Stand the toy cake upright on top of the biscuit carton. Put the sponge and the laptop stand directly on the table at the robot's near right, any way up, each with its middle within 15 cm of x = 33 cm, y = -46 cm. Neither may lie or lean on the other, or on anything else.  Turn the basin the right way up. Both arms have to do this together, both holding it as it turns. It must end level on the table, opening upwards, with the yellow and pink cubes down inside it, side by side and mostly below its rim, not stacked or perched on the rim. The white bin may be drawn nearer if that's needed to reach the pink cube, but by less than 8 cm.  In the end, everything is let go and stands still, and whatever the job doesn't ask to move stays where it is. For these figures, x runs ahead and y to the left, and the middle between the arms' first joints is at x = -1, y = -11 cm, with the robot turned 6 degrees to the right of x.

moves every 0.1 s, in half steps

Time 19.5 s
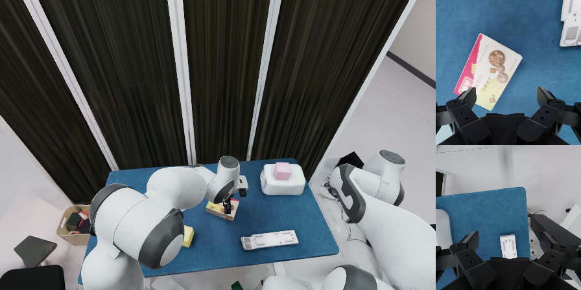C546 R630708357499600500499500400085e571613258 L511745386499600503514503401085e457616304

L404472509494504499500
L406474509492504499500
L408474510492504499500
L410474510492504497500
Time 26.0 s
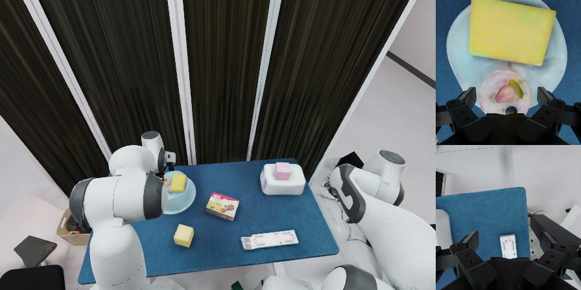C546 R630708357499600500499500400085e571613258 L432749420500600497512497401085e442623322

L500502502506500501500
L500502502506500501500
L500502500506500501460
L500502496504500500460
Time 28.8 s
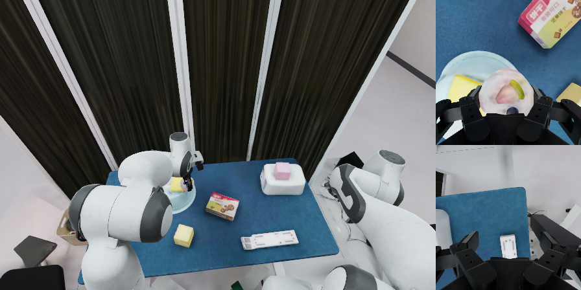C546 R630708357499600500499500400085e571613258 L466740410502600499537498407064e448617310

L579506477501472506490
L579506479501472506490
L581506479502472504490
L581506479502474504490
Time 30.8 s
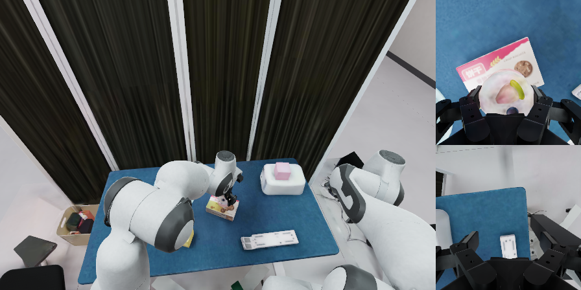C546 R630708357499600500499500400085e571613258 L512751394502600499572498431064e462621312

L512532519502494504490
L512532519502496504490
L512530519
L512524519
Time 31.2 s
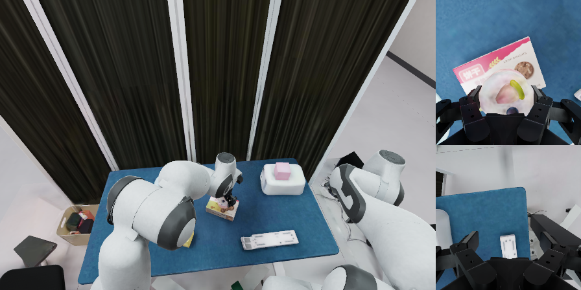C546 R630708357499600500499500400085e571613258 L512754394502600499573498431064e463621314

L510518519
L510514519
L510512521
L510512517
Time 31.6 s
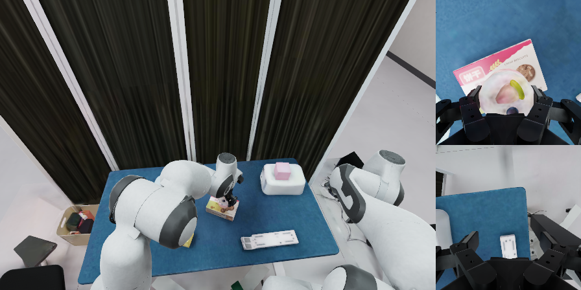C546 R630708357499600500499500400085e571613258 L512755395501600500573499432064e463622315

L507510513
L503508506
L500502502
L496498500
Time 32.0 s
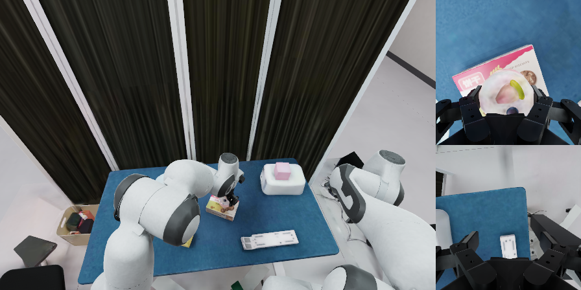C546 R630708357499600500499500400085e571613258 L514757397500600500574500432064e465624317

L494496499
L494496497
L494496497
L496496498
L496496496
L498496496
L498496496
L498496496
L496496496
L496496496
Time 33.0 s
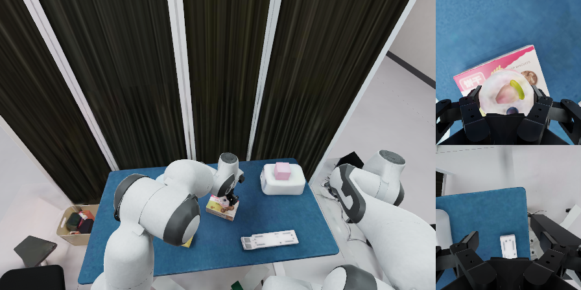C546 R630708357499600500499500400085e571613258 L514757397500600500574500432064e465624317

L496496496
L496498496
L497500494
L497500494
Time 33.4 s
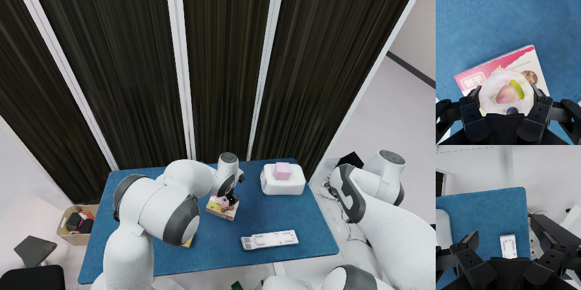C546 R630708357499600500499500400085e571613258 L514756397500600500574500432064e464624317

L496500496
hold
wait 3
L500514500
L498526498
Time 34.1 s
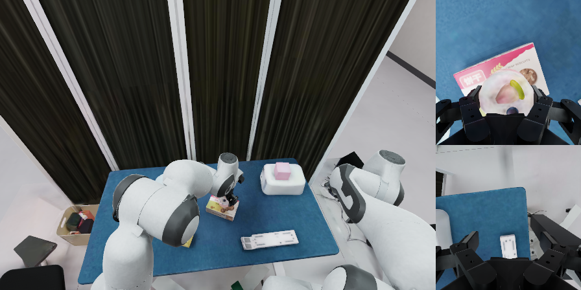C546 R630708357499600500499500400085e571613258 L513756396500600499574500432064e464623316

L500536498
L502540502
L505536509
L509528513
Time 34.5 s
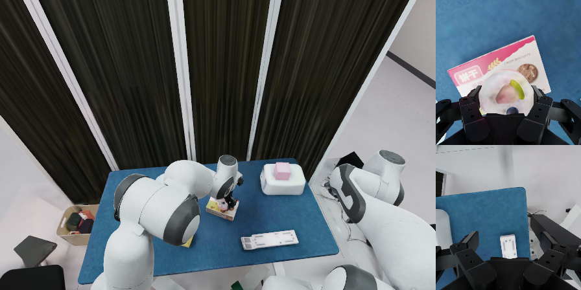C546 R630708357499600500499500400085e571613258 L512759395498600498574500432064e465624317

L510522515
L510518515
L510516517
L510516515
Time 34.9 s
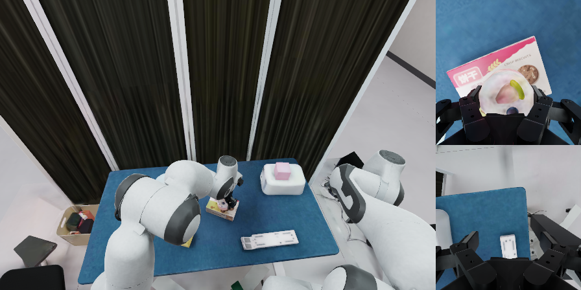C546 R630708357499600500499500400085e571613258 L512760395499600498574500432064e465624317

L509514513504500498521
L507512511502500498521
L505506507500500498521
L503500506500500500515
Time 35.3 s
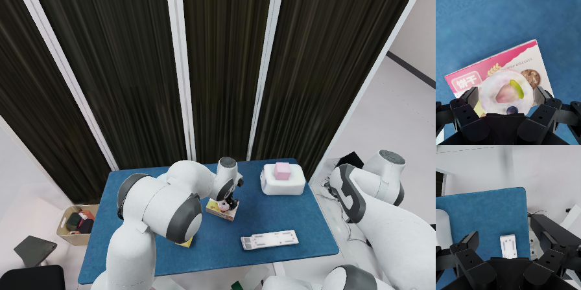C546 R630708357499600500499500400085e571613258 L513762396500600500574500432082e466625319

L504498504500500500506
L502496504
hold
hold
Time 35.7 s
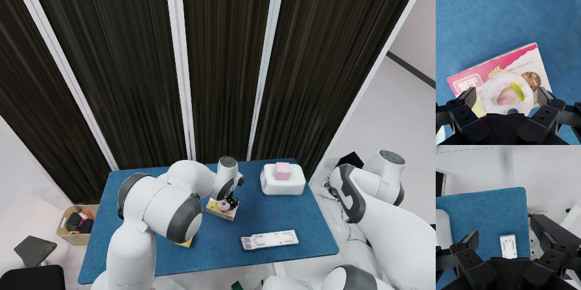C546 R630708357499600500499500400085e571613258 L513762397500600500574500432085e466625319

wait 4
L498480498
L498460498
L498438498
L497422494
L493406493
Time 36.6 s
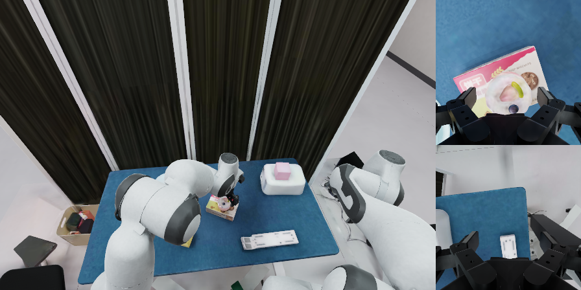C546 R630708357499600500499500400085e571613258 L514756398500600500574500432085e465624317

L487396490500498500500
L464408498498490500500
L441424505498482500500
L422448513498474500500
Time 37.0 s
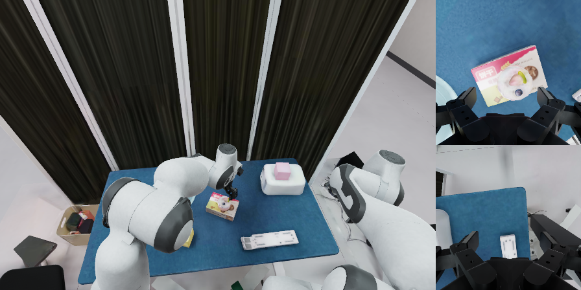C546 R630708357499600500499500400085e571613258 L510744400499600501576501435085e461620312

L411468518498470498500
L410480516498466498500
L410486512496466498500
L413488508496464498500
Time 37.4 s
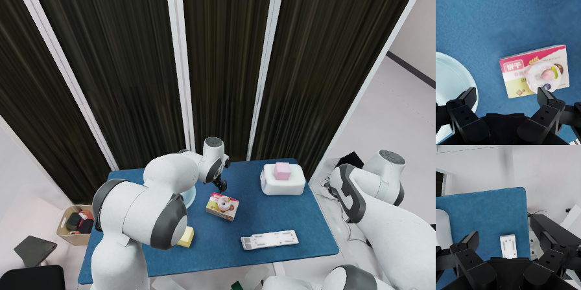C546 R630708357499600500499500400085e571613258 L496741407499600501584501445085e457619312

L417486507498464498500
L417484507498464498500
L419482507498464498500
L419482507498464496500
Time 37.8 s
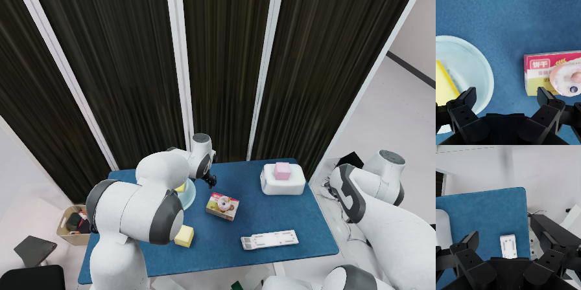C546 R630708357499600500499500400085e571613258 L483741411498600501591502459085e454619312

L418482509498464496500
L418482511498464496500
L420482513498464496500
L422482515496464496500
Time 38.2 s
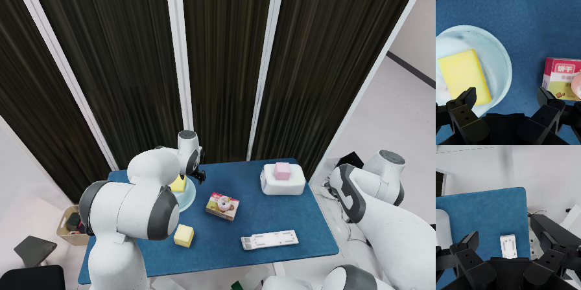C546 R630708357499600500499500400085e571613258 L469740415498600501596502473085e451619313

L426482516496466496500
L450486510498474496500
L458492511498476498500
L467498508498476498500
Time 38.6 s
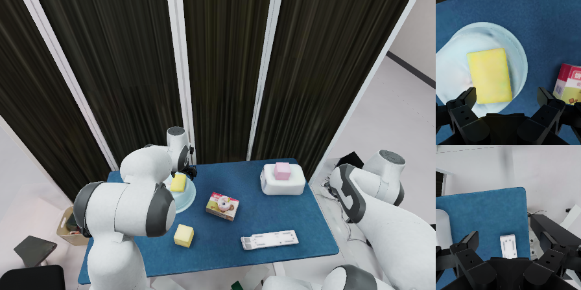C546 R630708357499600500499500400085e571613258 L460738418499600501598501483085e449619313

L469500508496478498500
L471502511496480498500
L481502508496484496500
L487508505496486496500
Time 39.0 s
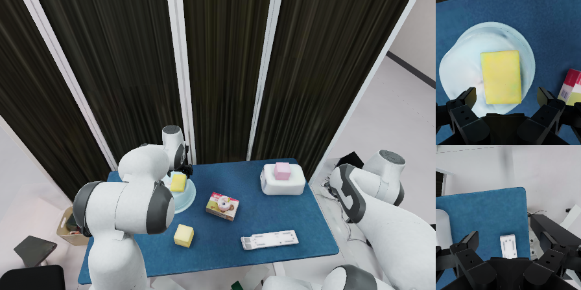C546 R630708357499600500499500400085e571613258 L454738420499600501599501490085e449619315

L494512503496488496500
L494516501498488498500
L494518503498488498500
L494516503498488498500
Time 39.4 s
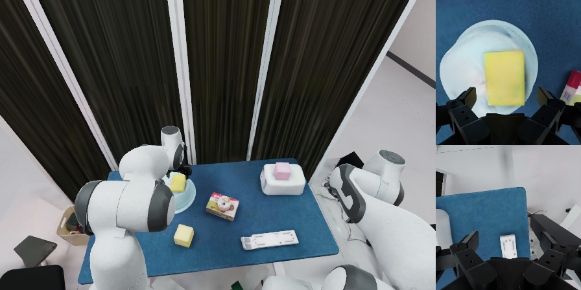C546 R630708357499600500499500400085e571613258 L453740420499600500600501492085e449620316

L493516507500488496500
L495512507500490496500
L497508506502490496500
L499504506502492498500
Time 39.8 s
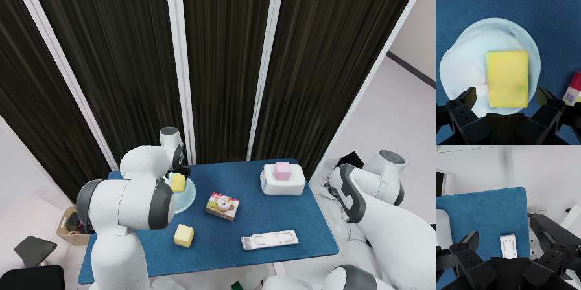C546 R630708357499600500499500400085e571613258 L451742420499600499600501494085e449621317

L503502506502492496500
L503502506502492496500
L503502506502494496500
L502502504502494498500
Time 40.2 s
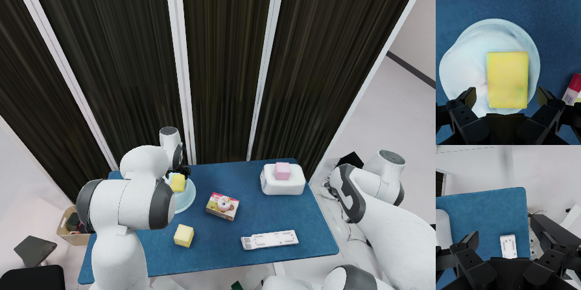C546 R630708357499600500499500400085e571613258 L451742420500600499600500496085e449621317

L502502504
L504502502
L504502500
L504500498
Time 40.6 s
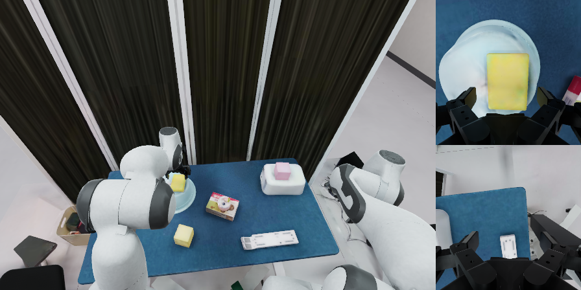C546 R630708357499600500499500400085e571613258 L452742421500600500600500497085e449621318

hold
hold
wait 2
L500510500
L500520502
